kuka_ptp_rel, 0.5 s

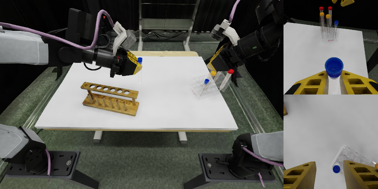R joints -7 74 67 -63 -34 -57, 278 -253 198, 35 52 -78, 83 -56 0, 33. L joints -35 79 50 -2 41 18, 254 4 203, 16 -91 -39, -98 -19 5, 12. Camera -104 -18 466, 66 2 -75, 2 -100 -1

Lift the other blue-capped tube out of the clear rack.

R: PTP_REL {A1 -4.12, A2 0.70, A3 -5.42, A4 4.00, A5 -1.44, A6 -3.62}
R: GRIP(33.8)
L: PTP_REL {A1 4.57, A2 -3.24, A3 -5.36, A4 -0.68, A5 3.43, A6 4.00}
L: GRIP(7.2)
